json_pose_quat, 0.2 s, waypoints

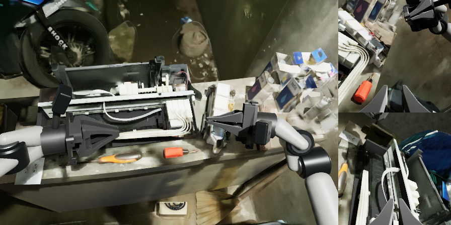R 450 -113 207, 18 98 -11, 81 -9 58, 4. L 428 104 212, 17 -97 -18, -83 -24 50, 12. Camera 212 35 713, 46 -9 -88, -7 -100 7
{"right": {"position": [0.450, -0.113, 0.207], "rotation": [0.249, -0.396, -0.629, -0.621], "gripper": 0.004}, "left": {"position": [0.428, 0.104, 0.212], "rotation": [0.529, 0.697, -0.319, 0.364], "gripper": 0.012}}

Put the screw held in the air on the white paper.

{"right": {"position": [0.445, -0.070, 0.243], "rotation": [0.245, -0.313, -0.651, -0.647], "gripper": 0.000}, "left": {"position": [0.435, 0.063, 0.242], "rotation": [0.591, 0.667, -0.309, 0.331]}}
